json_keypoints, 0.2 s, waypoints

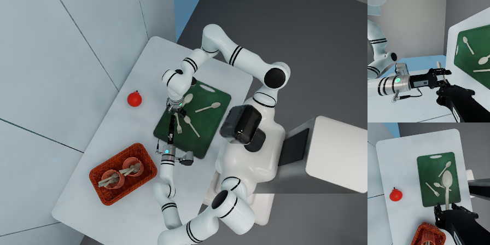R 307 -77 261, 1 0 -100, -98 20 -1, 45. L 315 -46 273, 32 -94 -11, 3 13 -99, 2. Camera 138 242 1312, 11 -26 -96, -92 -39 0
{"right": {"points": [305.7, -76.3, 380.7, 338.4, -83.0, 260.9, 274.7, -70.0, 260.4]}, "left": {"points": [276.8, 66.6, 286.1, 315.4, -44.9, 261.5, 314.8, -47.8, 283.8]}}

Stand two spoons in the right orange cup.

{"right": {"points": [303.3, -91.7, 380.7, 336.6, -98.6, 260.9, 271.8, -85.2, 260.4]}, "left": {"points": [281.3, 86.2, 284.7, 319.8, -25.3, 260.6, 319.1, -28.1, 280.4]}}
